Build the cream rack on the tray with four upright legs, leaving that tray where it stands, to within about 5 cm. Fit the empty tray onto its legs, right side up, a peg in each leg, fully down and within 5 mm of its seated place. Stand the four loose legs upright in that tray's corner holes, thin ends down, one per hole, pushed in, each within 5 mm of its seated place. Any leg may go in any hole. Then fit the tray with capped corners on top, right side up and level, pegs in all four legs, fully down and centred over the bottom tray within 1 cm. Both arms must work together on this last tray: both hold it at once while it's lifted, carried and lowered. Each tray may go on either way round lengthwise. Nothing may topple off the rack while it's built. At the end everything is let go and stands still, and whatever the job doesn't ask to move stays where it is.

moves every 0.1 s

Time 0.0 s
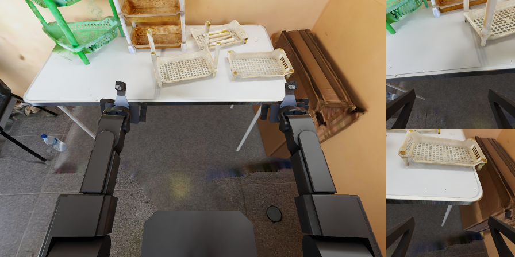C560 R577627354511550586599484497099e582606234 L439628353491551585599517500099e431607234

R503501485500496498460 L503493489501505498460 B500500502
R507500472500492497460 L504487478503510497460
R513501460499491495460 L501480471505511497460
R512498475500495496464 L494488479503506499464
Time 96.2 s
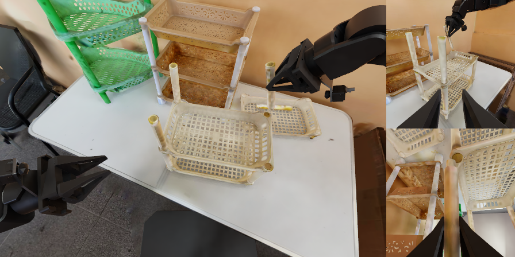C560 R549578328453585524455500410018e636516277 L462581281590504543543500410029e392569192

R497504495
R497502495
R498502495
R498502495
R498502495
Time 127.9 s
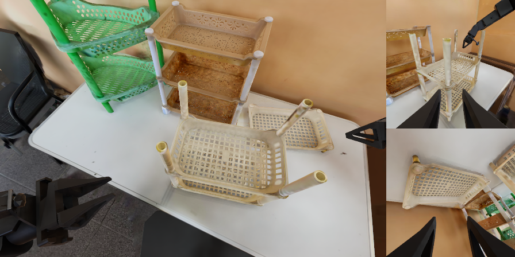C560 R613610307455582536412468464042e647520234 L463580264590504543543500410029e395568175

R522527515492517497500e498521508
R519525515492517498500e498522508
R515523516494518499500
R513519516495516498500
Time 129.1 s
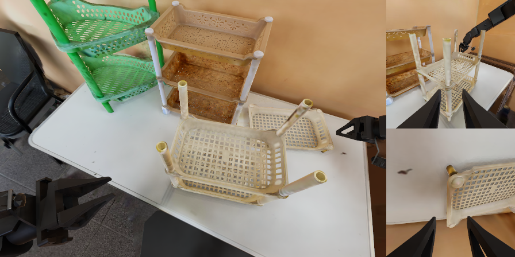C560 R624628316477591535404473506042e644533242 L463580264590504543543500410029e395568175

R496507507500502501500
R497508507499503501500
R497505505
R497502504
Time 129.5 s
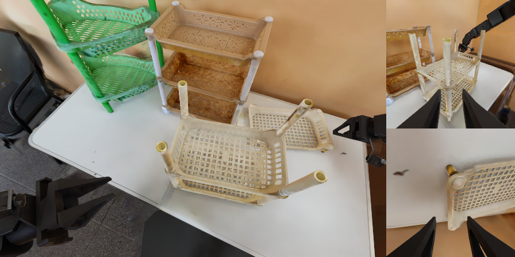C560 R624630318477591535404473508042e644535243 L463580264590504543543500410029e395568175

R497500503
R498500503
R498501502
R498502500
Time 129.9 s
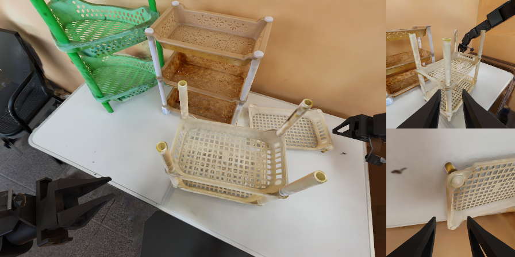C560 R623630319477591536404472509042e643536243 L463580264590504543543500410029e395568175

hold
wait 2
R498510504500500499500
R497519508
R496523508499500499500
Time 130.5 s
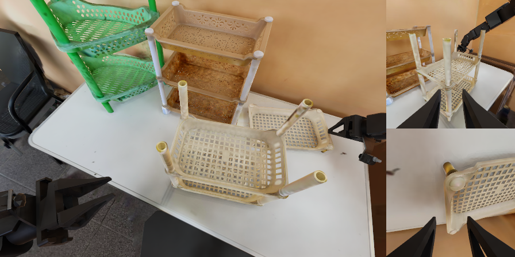C560 R622634321477591535404472509042e642539245 L463580264590504543543500410029e395568175

R499514504
R503510502
R502509503
R500512503
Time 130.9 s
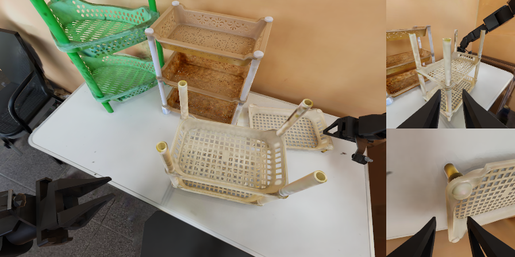C560 R622638322478591535404473510042e640543248 L463580264590504543543500410029e395568175

R497511502
R499509502
R502508502
R501508502
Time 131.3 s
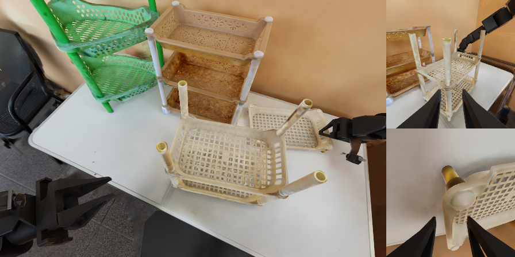C560 R621641324478591535404473510042e639545250 L463580264590504543543500410029e395568175

R500508502
R500505500
R501502499
R502501499
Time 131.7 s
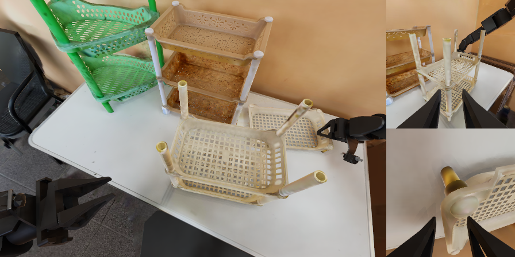C560 R620643324477591535404472510042e638546251 L463580264590504543543500410029e395568175

R502501499
R502501499
hold
hold
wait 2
